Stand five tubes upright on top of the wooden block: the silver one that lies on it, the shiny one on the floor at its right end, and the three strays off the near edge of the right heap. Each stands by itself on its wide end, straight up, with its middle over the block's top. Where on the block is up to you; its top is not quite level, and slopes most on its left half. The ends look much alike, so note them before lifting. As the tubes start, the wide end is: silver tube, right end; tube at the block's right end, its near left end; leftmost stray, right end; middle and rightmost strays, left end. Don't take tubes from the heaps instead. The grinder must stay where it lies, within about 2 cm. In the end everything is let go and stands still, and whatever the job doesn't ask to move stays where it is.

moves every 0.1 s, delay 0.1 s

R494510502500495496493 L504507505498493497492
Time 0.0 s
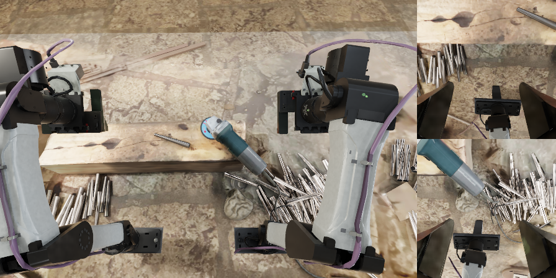C565 R557626318498589545600501502087 L418623319497587549600502503087

R489519503500491492493 L509514510496486494492
R481528500500487490488 L513522515494483492488
R479525497502485490492 L515527518492482492492
R480521496504485490495 L514528518492483493495
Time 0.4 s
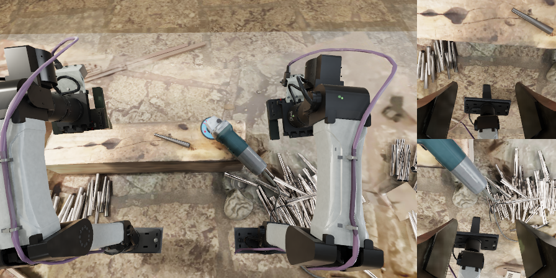C565 R550637317497592538599497515074 L422628321498590544599495514072

R481522496504485490492 L514526517493483495492
R481525496504485490492 L515526516493483495492
R481526496503485490495 L515525515493483495495
R482526496504485491492 L515527515492483495492
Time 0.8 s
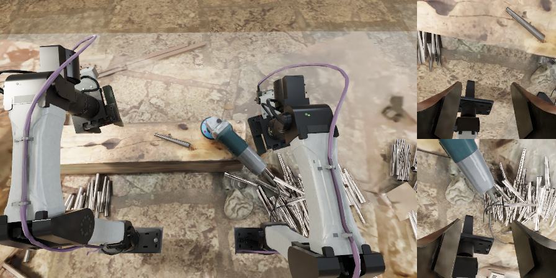C565 R542648314498594535594490532066 L427635326499593536595490528065

R482526497504485491493 L515528514492483496492
R482526497504485491500 L515528513492483496495
R482526497504484492492 L516528512492483496492
R483527497505484492492 L516528512492483496492
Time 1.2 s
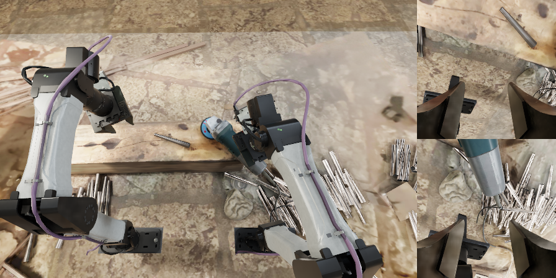C565 R535660310498595533586485548056 L433643330500596528590487543054

R484527497505484492495 L516529511492483496495
R483528498505484492492 L517529511492483496492
R483528499505483493492 L517530510491483496492
R484528499505484493495 L517528510492484496495
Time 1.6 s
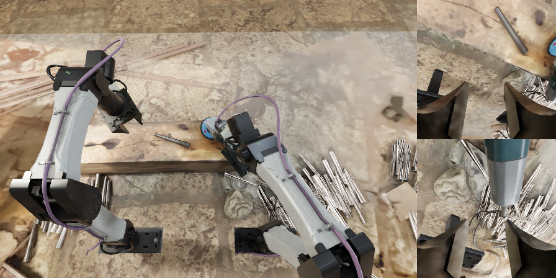C565 R529672307499595531575480563045 L438651334501598521582487556042

R485530500505484493500 L518529509491484495500
R485532501504483493500 L519530508491484495500
R487531502504484493500 L518528506491485495500
R488534502503483493500 L519529505491485495500
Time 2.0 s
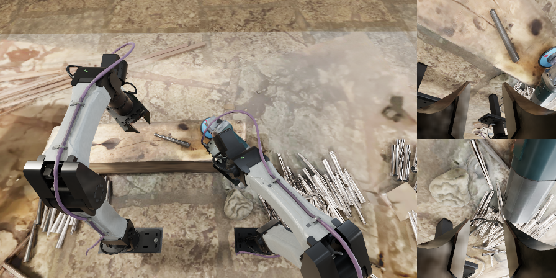C565 R524683304499595531562476575044 L442659338502599515572489568042

R488536502503483492500 L521529505491485494500
R490539503503482492500 L523531505491485493500
R492540504503481492500 L524532505490484492500
R495540506504481492500 L524532504489484492500
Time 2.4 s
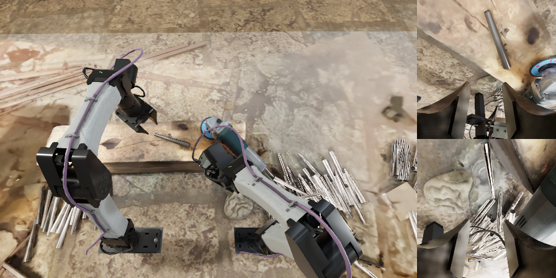C565 R521697301500596530545474585044 L447668341504599510561490578042

R496540509504480492500 L524532504489483492500
R497540512505478491500 L524532502489483492500
R498539515505476491500 L523532502489482491500
R500538519506475491500 L521534502489483492500
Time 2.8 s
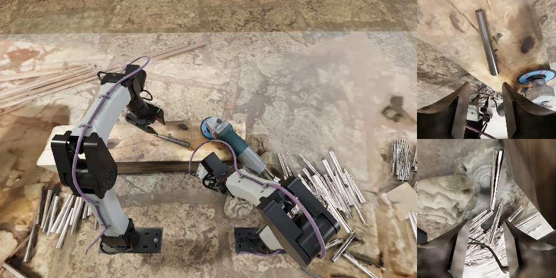C565 R521712301503596529525472593044 L452676344509599504548492588042

R501535521506476491500 L519534502490485492500
R500523520506482494500 L515526499492489494500
R505516515504489495500 L512521495493493496500
R510512510502494496500 L509517493493496497500
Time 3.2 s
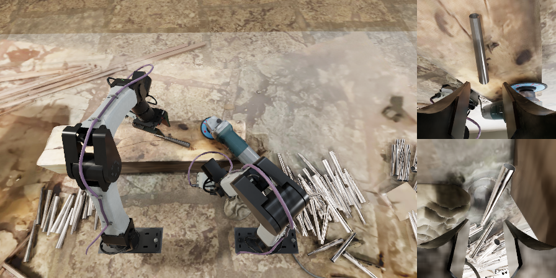C565 R521722305502595531505469595044 L455684346514599501536494593042

R517514504500498495500 L507518490493498497500
R519515499498499495500 L506519488492499498500
R516513498498499495500 L506517487492500498500
R513510499499499496500 L506515489493500498500
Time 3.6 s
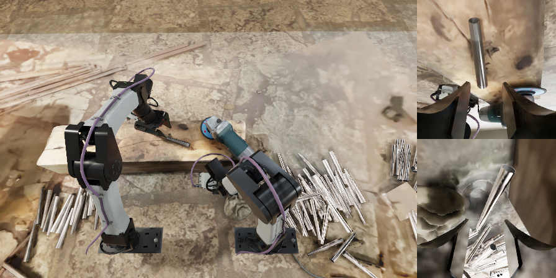C565 R525726305504595530504470595044 L455687346514599499535496594042

R512508498499499496500 L505513489493500498500
R512508497498500496500 L505513488493500498500
R513508497498500496500 L505513488493500498500
R513509496497500496500 L505513488493500498500
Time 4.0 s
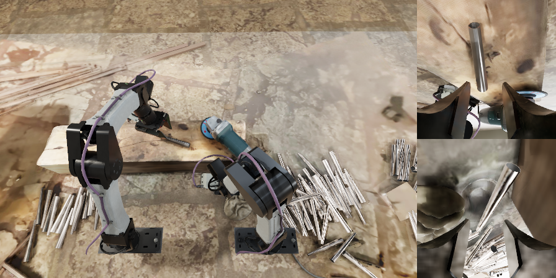C565 R526728306505595530503470595044 L455689346514599499535496594042

R511507496498500496500 L505512488493500498500
R509505496498499497500 L505510488493500498500
R507503496498499497500 L505509488493500498500
R507502496498500497500 L505508489494500498500
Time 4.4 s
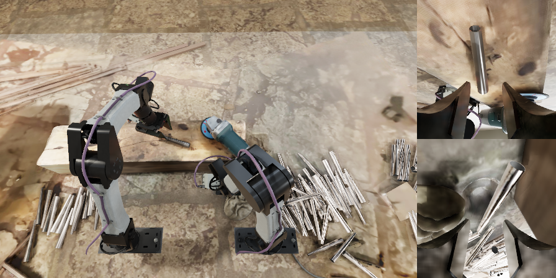C565 R528729306506596529503471596044 L455690345514599498535496594042

R507502496498500497500 L505508489494500498500
R507502496498500497500 L505508488493500498500
R507502496498500497500 L504507490494500499500
R506501496 L503504491495500499500
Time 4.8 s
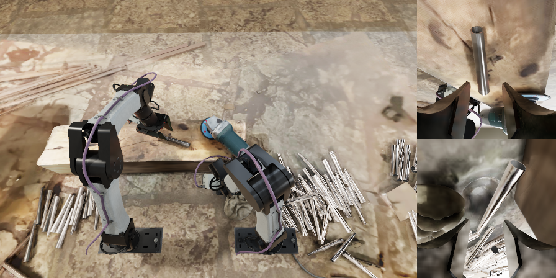C565 R528730305506596528503471596044 L456692345516599496535498594042

R504501497 L502500492496500500500
R503500498 L500499494
R503500498 L500499495
R502500498 L499499496
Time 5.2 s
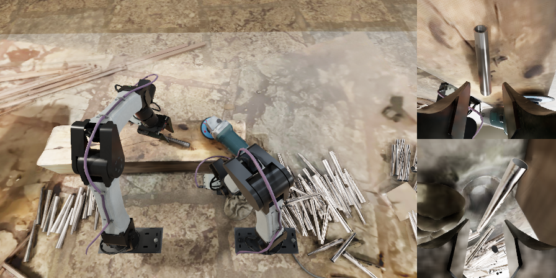C565 R529730305507596529502471596044 L457692343516598494535500594042

R502500498
R501500498
hold
hold
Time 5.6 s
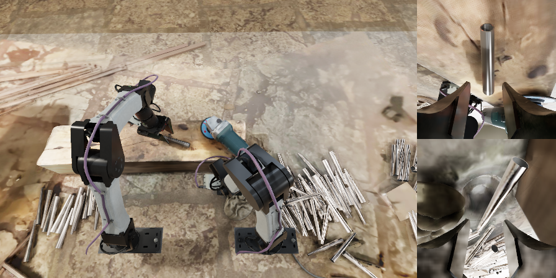C565 R529730305508596528502471596044 L457692342516598492535502594042

hold
L500499502
L500499502
hold
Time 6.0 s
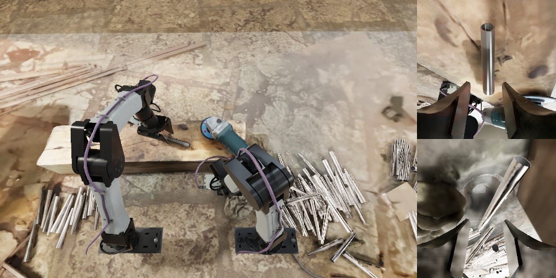C565 R530730305508596528502472596044 L457692342516598492535502594042

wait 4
R501503505501499501500 L506504504503498500500
R503505510502497501500 L512508505504496500500
R506509512502498501500 L514513502504497500500
R505510514502498502500 L512516499503498500500
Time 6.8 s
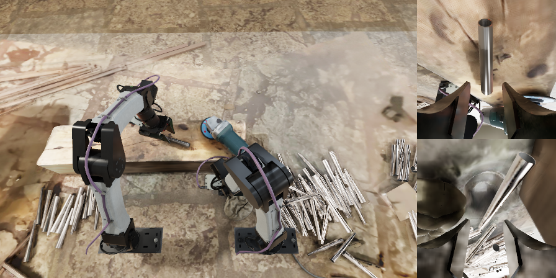C565 R532731305510596526502474596044 L460694342516598492534502594042

R503510515503498503495 L506516500503498499500
R501508517504498504495 L502514504503498499500
R497506516504498504500 L500511505503499499500
R494506515504498504500 L500510504
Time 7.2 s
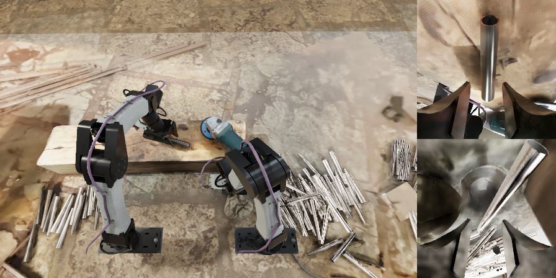C565 R536734306512596525502474597040 L461697341516598492533502594042

R493507514504498505500 L499512502
R492505513504499505500 L499511501
R491505513504499505500 L499511501
R490505512503498505500 L499510503
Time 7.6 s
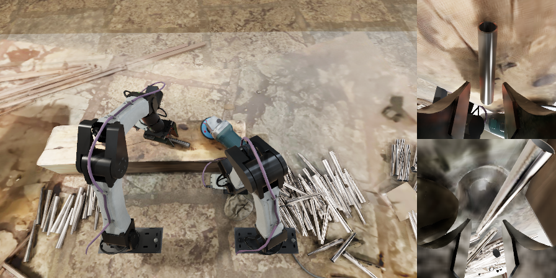C565 R537736306512596526502474597040 L461698341516598493533502594042

R490507511503498504500 L499511502
R491507510502499504500 L499512500501499500500
R491505510503499504500 L499510500
R490503511503499505500 L499510500
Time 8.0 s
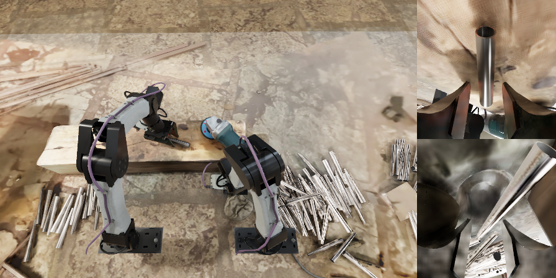C565 R537738306512596525501475597040 L461699341516598493533501594042

R490502511503499505500 L499510500
R490501510503499505500 L499510500
R491501510503499505500 L499510500
R491501510503499505500 L499510500
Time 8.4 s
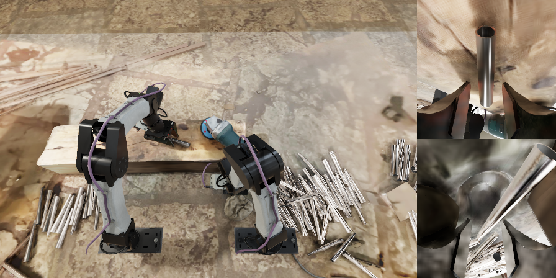C565 R537738307512596525501474597040 L461699341516598493533501594042

R492501509503499504500 L498509500
R494501507502499503500 L498509499
R496501504 L497509498
R498500502 L497509498
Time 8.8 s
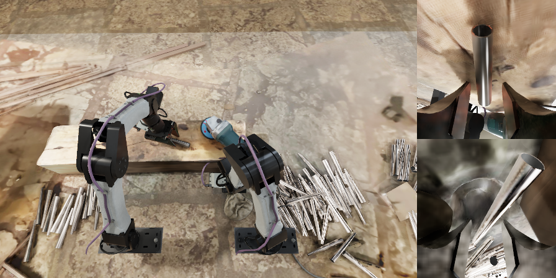C565 R535738309509596528502472596040 L462699341518598494532500595042

L496508498
L496508498
L496508498
L496508498
L496508498
R499501501501502500500 L496506498
R499502501502503500500 L496503498
R499503501502504500500 L496503498
R498504502503506500500 L496503498
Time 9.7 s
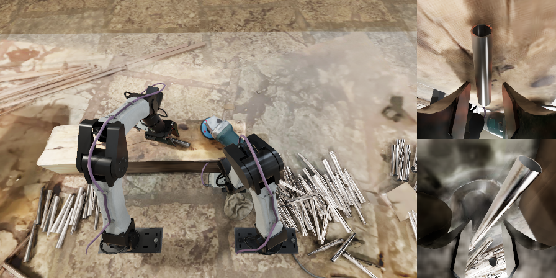C565 R535738309509596528502472596040 L462699341518598494532500595042

R498504502503506500460 L496503498500500502460
R499504502502504500460 L496503498500500502460
R499502501502503500481 L495503498500500502478
R499503498500501500485 L496503498500500502483
